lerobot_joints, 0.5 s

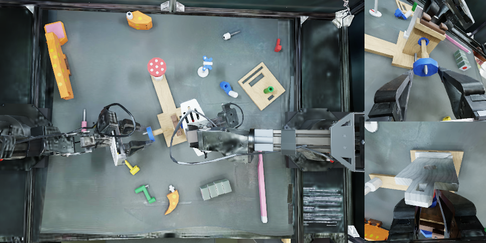R joints -1 13 15 -16 57 168, 50 -54 77, 23 8 -97, -91 -33 -24, 18. L joints -6 10 63 -16 -56 -28, 8 69 74, 13 -93 -33, -81 -30 50, 43. Camera 10 10 846, 5 -6 -100, 1 -100 6
{"right_j1.pos": -1.1, "right_j2.pos": 13.4, "right_j3.pos": 14.5, "right_j4.pos": -15.6, "right_j5.pos": 57.3, "right_j6.pos": 168.4, "right_grip.pos": 28, "left_j1.pos": -5.7, "left_j2.pos": 10.1, "left_j3.pos": 62.8, "left_j4.pos": -16.5, "left_j5.pos": -55.7, "left_j6.pos": -27.6, "left_grip.pos": 68}

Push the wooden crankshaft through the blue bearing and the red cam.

{"right_j1.pos": -1.1, "right_j2.pos": 13.4, "right_j3.pos": 14.5, "right_j4.pos": -15.6, "right_j5.pos": 57.3, "right_j6.pos": 168.4, "right_grip.pos": 0, "left_j1.pos": -3.9, "left_j2.pos": 9.8, "left_j3.pos": 61.1, "left_j4.pos": -14.4, "left_j5.pos": -53.2, "left_j6.pos": -27.9, "left_grip.pos": 0}
